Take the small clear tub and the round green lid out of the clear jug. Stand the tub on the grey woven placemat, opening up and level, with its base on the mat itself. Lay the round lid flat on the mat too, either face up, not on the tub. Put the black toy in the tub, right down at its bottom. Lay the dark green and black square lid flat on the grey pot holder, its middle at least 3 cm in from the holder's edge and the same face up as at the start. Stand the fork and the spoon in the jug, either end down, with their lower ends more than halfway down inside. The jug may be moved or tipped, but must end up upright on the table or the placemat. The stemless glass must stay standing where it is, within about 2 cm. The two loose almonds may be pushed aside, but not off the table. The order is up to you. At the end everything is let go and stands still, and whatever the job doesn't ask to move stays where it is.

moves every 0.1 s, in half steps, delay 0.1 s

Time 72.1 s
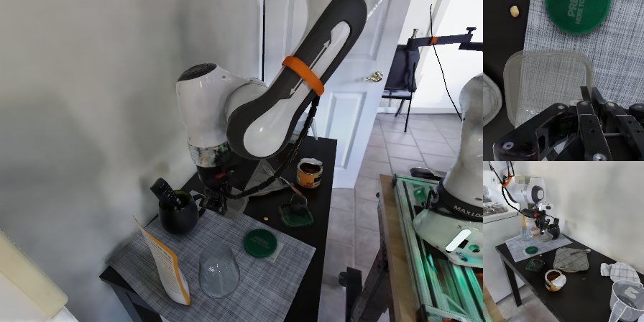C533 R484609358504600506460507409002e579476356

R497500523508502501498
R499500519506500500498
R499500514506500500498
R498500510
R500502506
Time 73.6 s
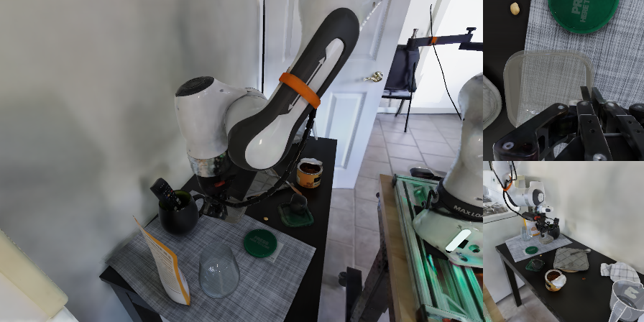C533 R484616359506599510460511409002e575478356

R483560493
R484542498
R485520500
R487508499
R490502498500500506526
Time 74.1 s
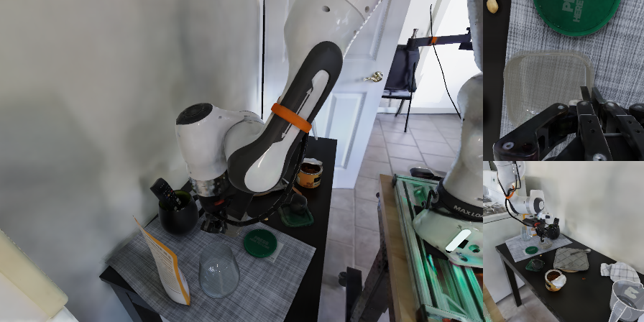C533 R483626357506599510460512409002e569484356

R492500499500500506526
R492500499498500506524
R493500497499500504514
R496502499499500504505
hold
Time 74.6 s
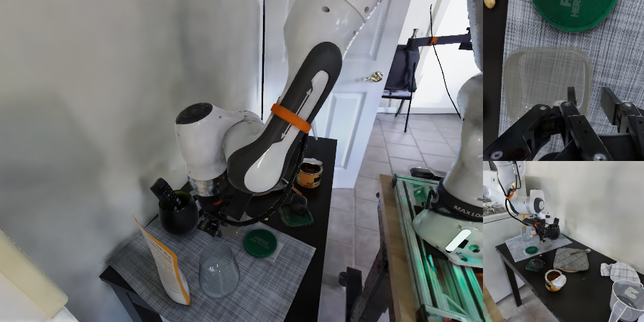C533 R482625357505599510460511409028e569484356

R502476501
R506448502
R517414511
R532384521
R556362533
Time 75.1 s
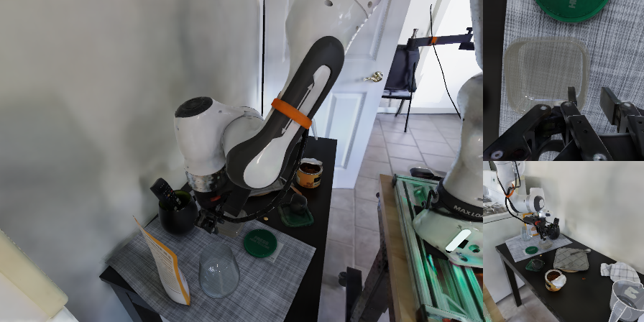C533 R480621358502599510459510409027e571482356

R574352540498500495500
R569388527496498494500
R560428511496498494500
R547468495494496493500
R537490489494496493500
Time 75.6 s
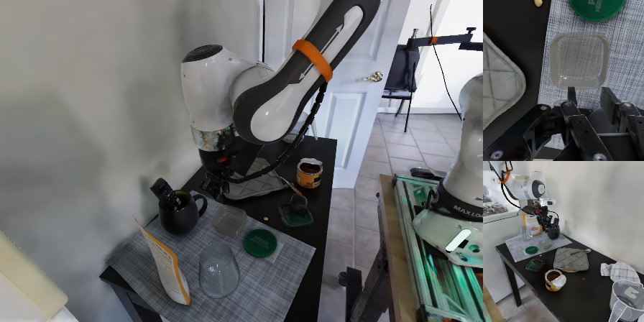C533 R485601365501599512458511410027e584472356

R529496488494498493500
R523494490494498493500
R517490494496498494500
R512488496
R507490498
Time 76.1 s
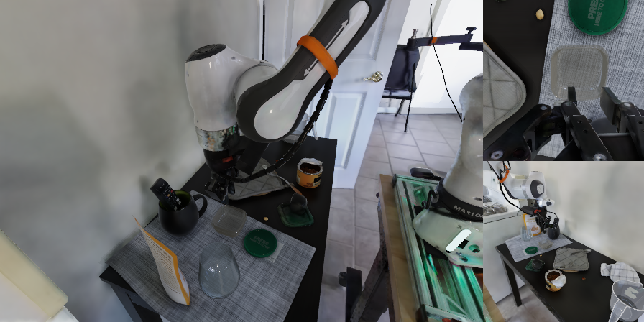C533 R488602364504599510460511409027e585471356

R504496500
hold
hold
hold
R497502501
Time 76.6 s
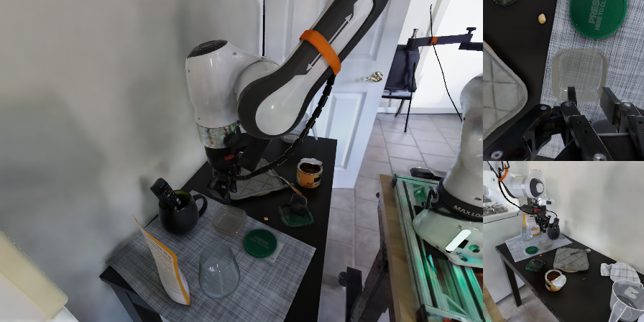C533 R489600364504599510460511409027e587471356

R496502500
R496502500
R496502500
R496502500
R496502500
R491504518502504505500e497502503
R479514563506514511500e491506512
R467524627515526523500e484512524
R460536693521538534500e476518538
R469546737524544542500e472524549
R483548749525546546500e469528557
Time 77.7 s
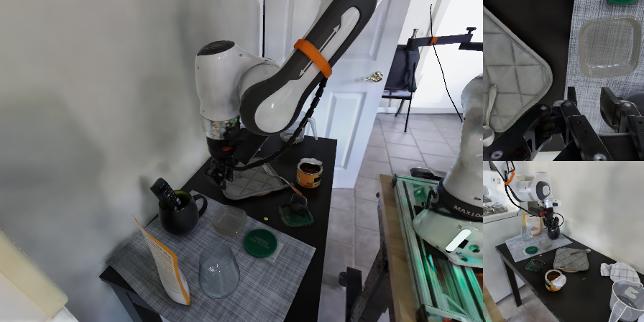C533 R485602382495599516448511416027e586472359

R502544733520542547500e471530557
R515538697515536543500e476528551
R519528647509528536500e479524541
R515520592507520526500e485518526
R504512540502510516500e490512513
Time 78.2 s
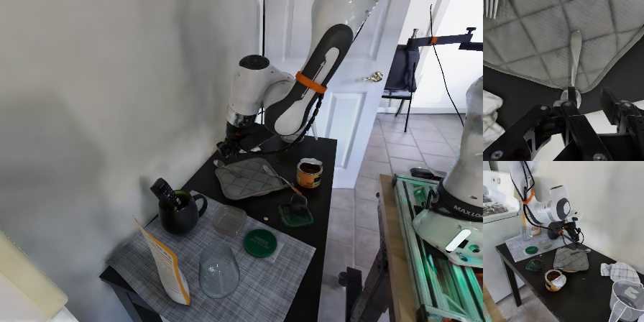C533 R488608424477592530426504433027e582476369

R495506507501504509500
R490502492500500506500
R491502490
R493504491
R493504491
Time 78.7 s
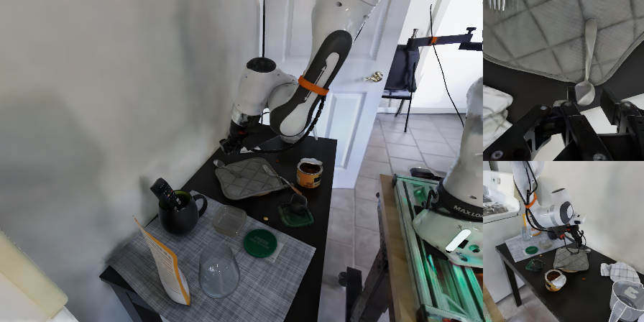C533 R488609428474591532424501435027e581477371

R496504494
R497504497
hold
hold
hold
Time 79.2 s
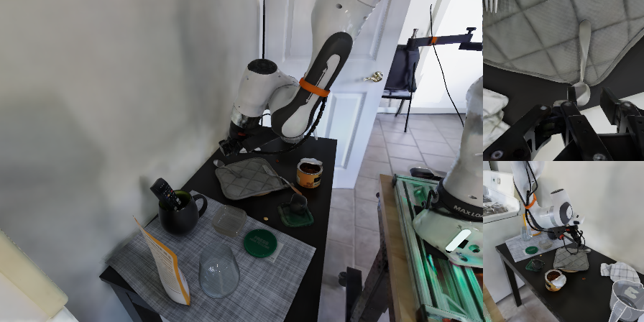C533 R488609427473591532424500435027e581477371

hold
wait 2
R491526505500496500500
R486548509500494500500
R480564513500492500500
R479554515503492499500
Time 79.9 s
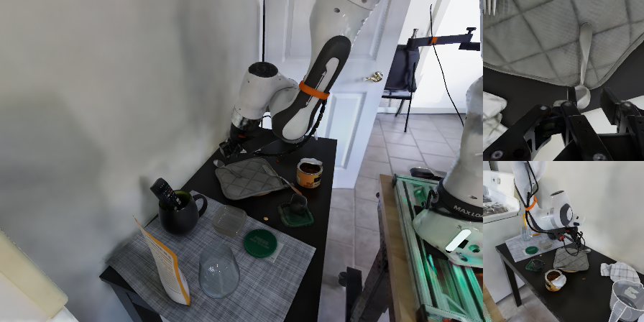C533 R488612427472591531425499434027e579478371

R479548515503494499500
R481540514
R482534512
R485532511
R486528509
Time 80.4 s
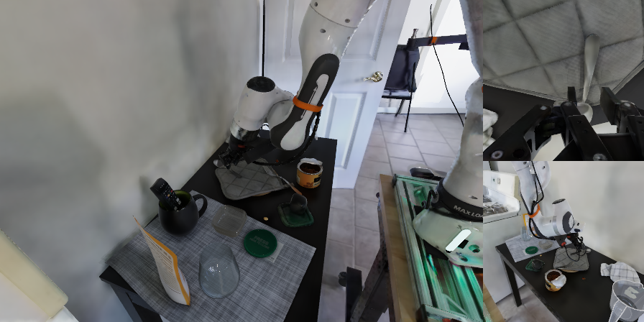C533 R486621428472591531427500432027e573484373

R486524507502498501500
R486522507
R488520508
R488520508
R488514508
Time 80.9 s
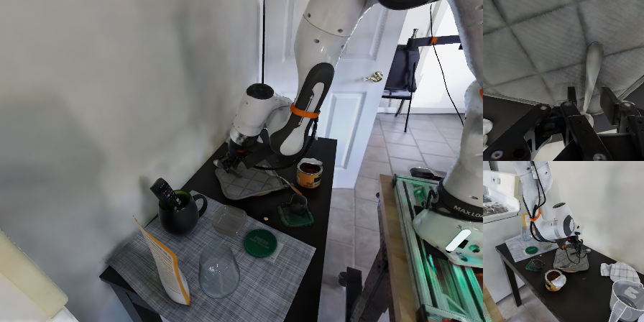C533 R486625428471591531427500431027e570487373

R489508506
R491504507
R493504506
R494504504
R494504504
R494504504
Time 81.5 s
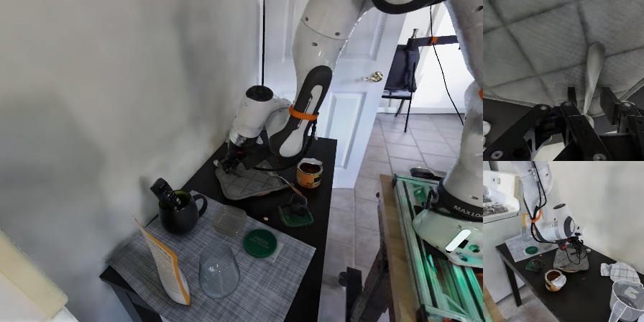C533 R485626429471591531428500431027e569488373

R497504503
R499504502
hold
hold
hold
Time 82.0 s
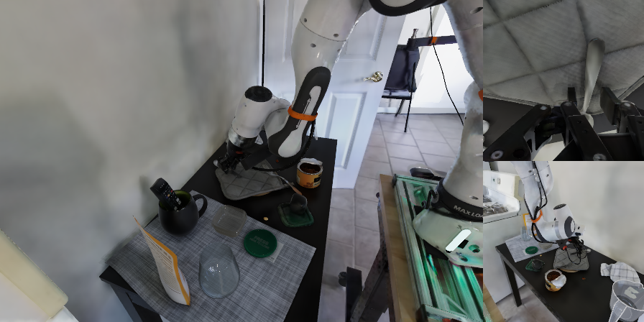C533 R484626429471590531427500431027e569489374

R502504501
R502506501
R502506501498500499490
R502506501498500499490
R503506499498500499475
R504506500498500499483
R504506500498500499484
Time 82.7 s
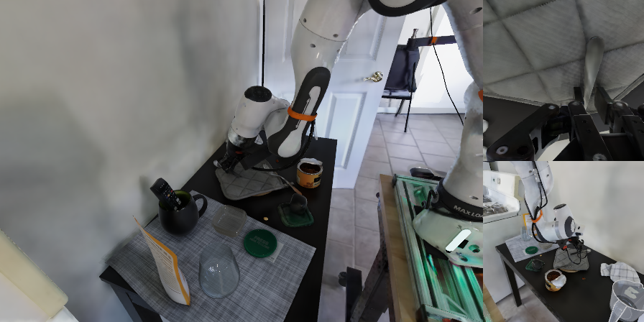C533 R484626430471590531428500431012e569489374

R505506498498500499491
R505506498498500499492
R505506498498500499492
R505506498
R505506498
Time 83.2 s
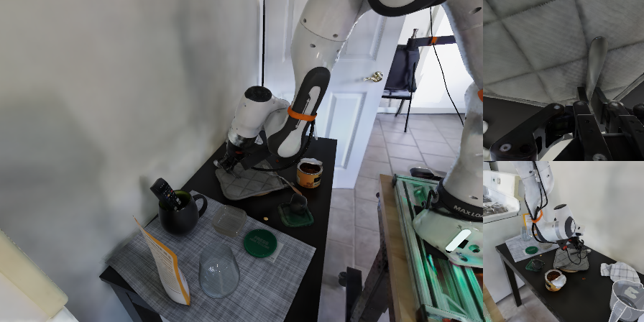C533 R484626430471590531427500431008e569489374

R505504498
R505504498
R505464498
R505422498
R505382498
R505346498
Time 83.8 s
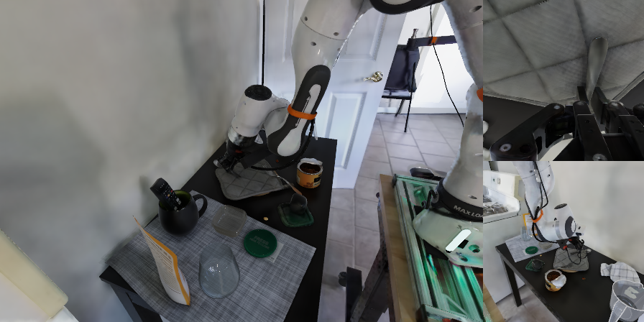C533 R483625430470591530427499432008e571488375

R510364497
R516400491
R521442485
R519468484
R514478486
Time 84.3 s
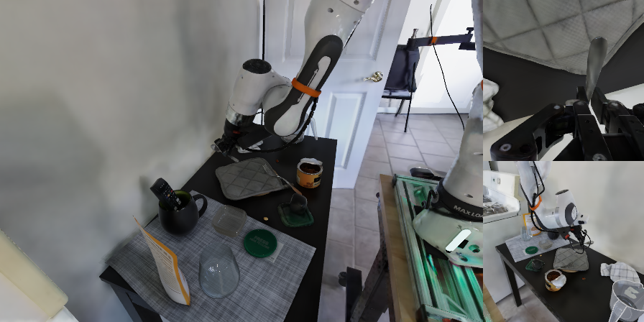C533 R483609431470590531427499431008e580479375

R510476491
R506478496
R503484499
R502492501
hold
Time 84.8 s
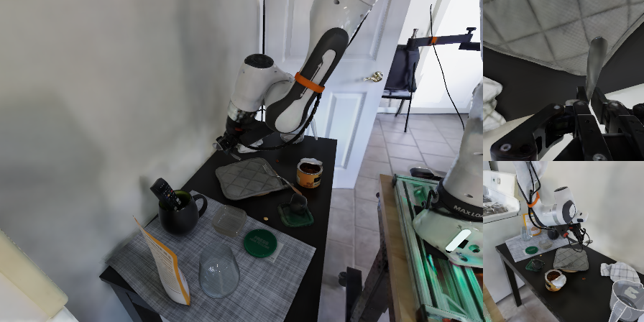C533 R484606429471591530428500431008e582477374

R498504499
R496504500
R496504500
R496504500
R496504500
R495504502
R495504502
R497504503
R497504503
R497502507503500499492e495504502
R501500524504498495492e496504505
R508498546506496490492e496506509
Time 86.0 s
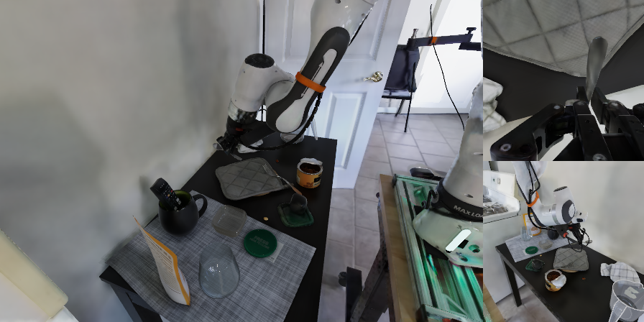C533 R485607429471591530428500431008e582477374

R516494573511494483492e496508516
R526490598512492475492e496510522
R537486620513488467492e497514529
R548482635513486462492e497516535
R560478646511484457492e497520540
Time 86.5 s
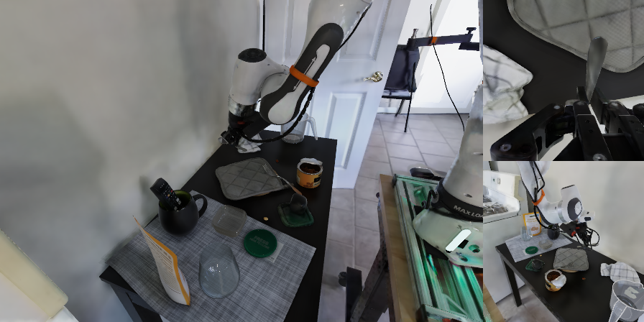C533 R490605443483592535431515429008e582478376

R572474651506484453492e498522544
R584470652501482449492e500524549
R595464647493482446492e501526552
R605458638486480447492e502528555
R613452628479480449492e505530558
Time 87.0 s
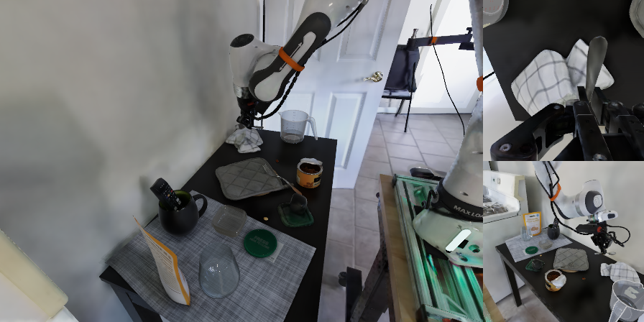C533 R508599469510592537447536423008e583480383

R618448615474480451492e507530559
R624446601469482453492e509532559
R623444585463482457492e511532558
R620442571458482464492e512532556
R615442558456484470492e513532555
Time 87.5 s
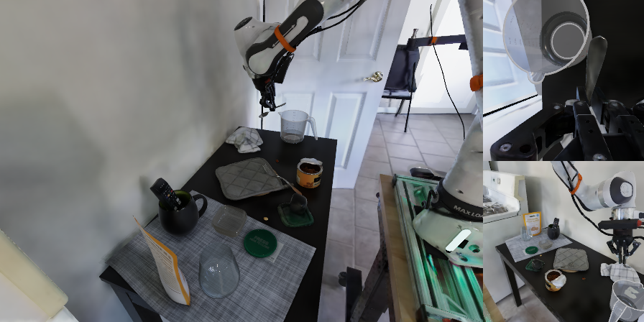C533 R533588487536590523469535412008e586483391

R606442546456486476492e514532553
R598444535456486480492e514532551
R586450527458488486492e514530546
R574454520463490490492e514528542
R560462517468492494492e511526537
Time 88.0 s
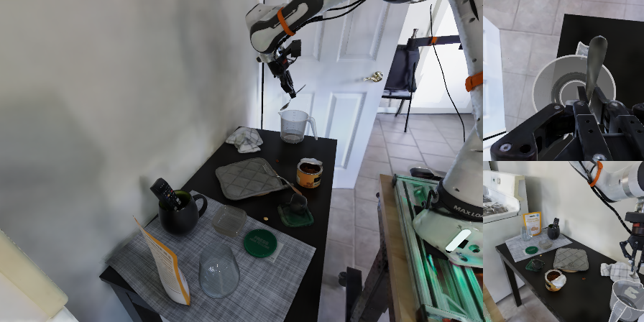C533 R554577492549587502481513403008e589486397

R546470514475494497492e509522532
R529480514484496498492e508518524
R516490513492500499492e505516519
R508496512
R504498512
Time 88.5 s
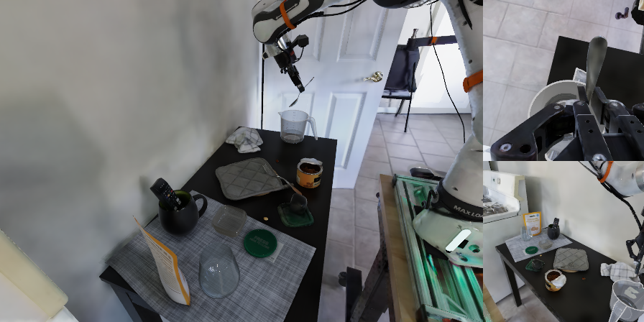C533 R561573493552585493485500401008e590488401

R506498513
R506496513
R507496514
R507496514
R506498511
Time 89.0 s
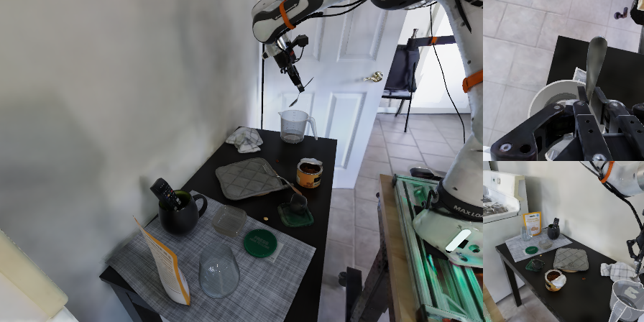C533 R561573493552585492485500401008e590489402

R504500506
hold
hold
hold
hold
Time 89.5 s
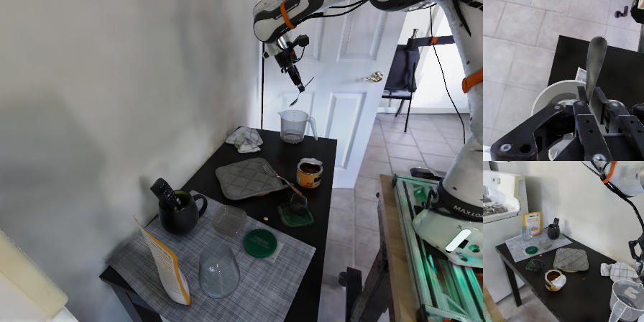C533 R562573494551586491484499401008e591490403

R502498501
hold
hold
hold
R499528497
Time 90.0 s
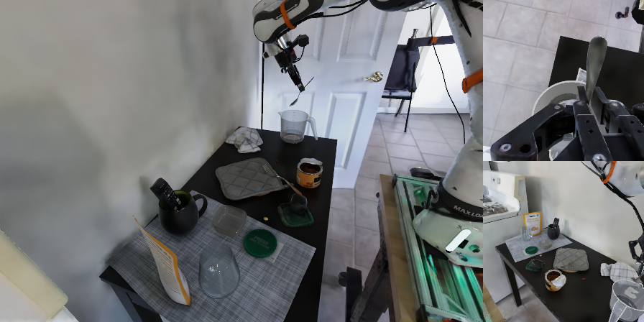C533 R562573494551585492484500401008e590490403

R497558497
R494582498
R494602500
R495610502
R497604503
R497602501
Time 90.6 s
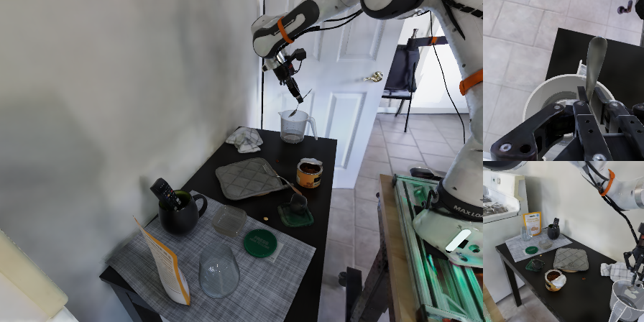C533 R561587494553584490485498401008e589494405

R499600502505500504492
R499598502505502504492
R501586503505502504492
R502574505506502502492
R502554507506502502492
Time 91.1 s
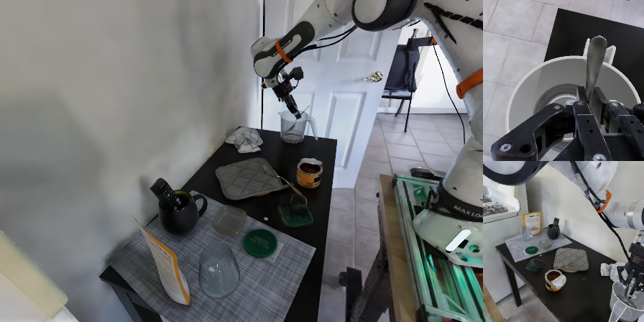C533 R561604493553584490486498401008e587499408

R502540507505502504492
R500524506505502504492
R502514507507502505492
R502508507507504505514
R502506505505504504514
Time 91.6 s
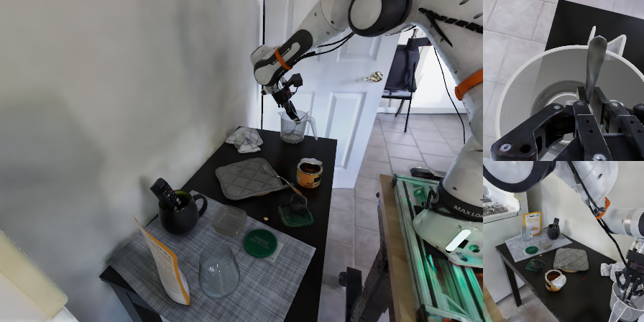C533 R561609493553584491486498401008e586502409

R502506505505504504513
R502506505505502504505
R501506503
R503504499
R493476497
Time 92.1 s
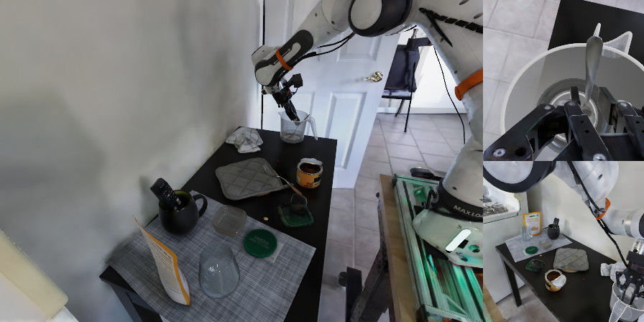C533 R561610495552585492485499401022e586502409

R482446497
R481408499
R484378496
R488376491499500513506
R492388488499500525506
